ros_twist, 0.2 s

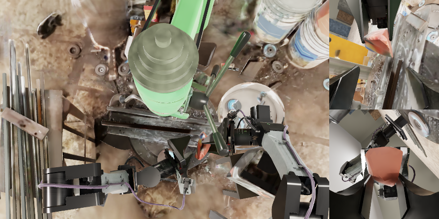R 263 -81 124, -22 92 -32, -49 -39 -78, 36. L 239 -28 107, 67 -73 -13, -50 -32 -80, 75. Camera 119 24 965, 25 8 -96, 29 -96 0

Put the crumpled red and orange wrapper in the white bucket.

right_twist: {linear: {x: 0.000, y: 0.000, z: 0.000}, angular: {x: 0.00, y: 0.00, z: 0.00}}
right_gripper: {position: 0.030}
left_twist: {linear: {x: 0.001, y: 0.000, z: -0.001}, angular: {x: 0.01, y: 0.02, z: 0.00}}
left_gripper: {position: 0.076}
